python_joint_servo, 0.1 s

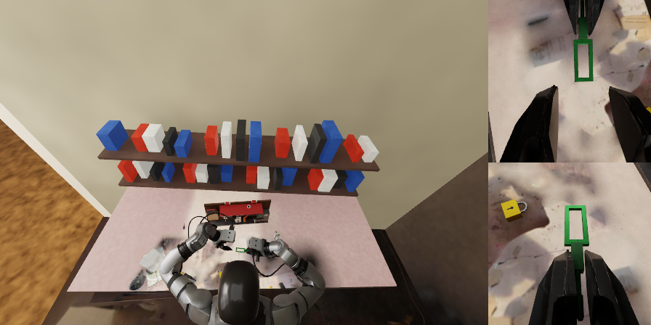R joints -47 -54 25 -32 46 56 42, 242 -21 98, 10 76 -64, 99 -11 3, 8. L joints -72 68 -41 -20 -36 46 -70, 254 57 130, -4 -65 -76, -99 13 -5, 38. Camera -69 12 1021, 70 1 -72, 4 -100 3
right.servo_j([-0.824, -0.951, 0.432, -0.565, 0.796, 0.970, 0.736])
right.gripper.move(0.008)
left.servo_j([-1.253, 1.185, -0.710, -0.342, -0.635, 0.801, -1.228])
left.gripper.move(0.038)

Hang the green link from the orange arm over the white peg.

right.servo_j([-0.823, -0.956, 0.419, -0.567, 0.796, 0.965, 0.730])
right.gripper.move(0.000)
